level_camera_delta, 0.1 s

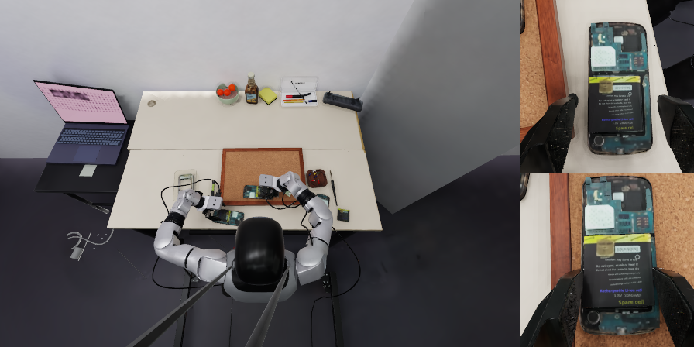R 11 964 380, -63 78 3, 6 1 100, 51. L -173 952 279, 62 77 -12, -17 -2 -99, 60. Camera 1002, -1 90 44, 100 1 0

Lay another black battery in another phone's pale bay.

R501503499499501500459 L500500500500500500499
